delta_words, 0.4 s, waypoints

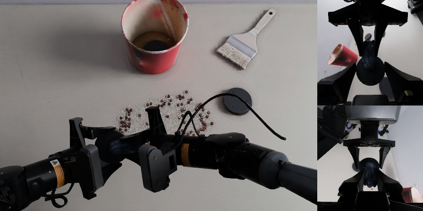R -67 677 202, -86 47 20, -12 -57 82, 27. L -103 699 205, 71 53 47, 12 56 -82, 73. Camera 850, -1 92 40, 100 1 0

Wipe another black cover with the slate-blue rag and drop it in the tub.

R left 15 down 1 near 2 tipaway 0 close 27 L right 0 tipaway 0 close 41
